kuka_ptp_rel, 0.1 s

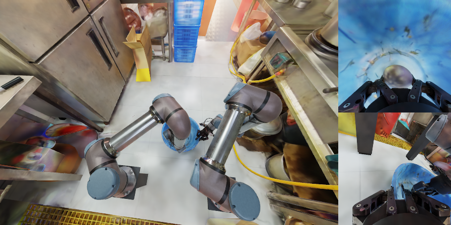R joints 66 -20 104 -126 -72 -18, 381 -217 137, -51 57 -64, 38 82 43, 24. L joints 40 -11 102 -179 -91 339, 423 -29 49, -2 0 -100, 47 88 -1, 77. Camera 57 -10 1208, 49 8 -87, 10 -99 -4

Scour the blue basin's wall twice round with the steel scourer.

R: GRIP(0.2)
L: PTP_REL {A1 -0.05, A2 0.08, A3 -0.06, A4 -0.03, A5 0.00, A6 -0.02}
L: GRIP(39.9)
